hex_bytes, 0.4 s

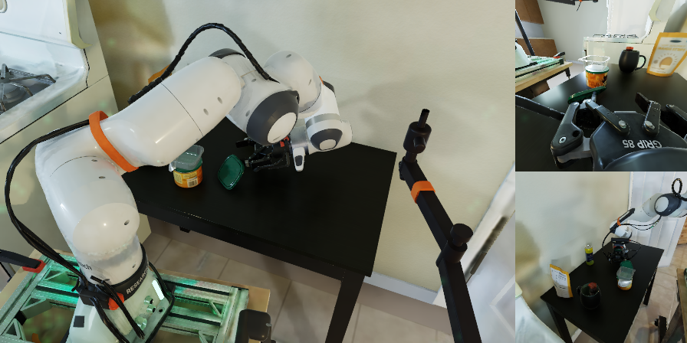R -58 740 916, -98 20 -5, -4 1 100, 87. Camera 792, 1 66 75, 100 -1 0

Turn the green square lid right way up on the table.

7D48017D37FE7AD802002
